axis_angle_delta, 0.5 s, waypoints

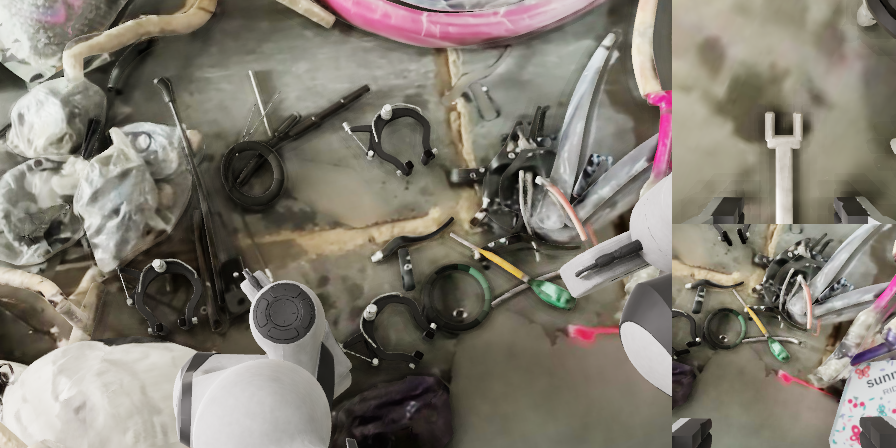R 326 -235 308, -2 -1 -100, 1 -100 1, 78. L 426 144 15, 1 -1 -100, -96 -27 -1, 47. Camera 284 145 1176, 23 -10 -97, -40 -92 0

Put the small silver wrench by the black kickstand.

left position: 0.6 -0.1 -1.6; rotation: -0.45 -0.22 0.86 0.4; gripper: 4.9
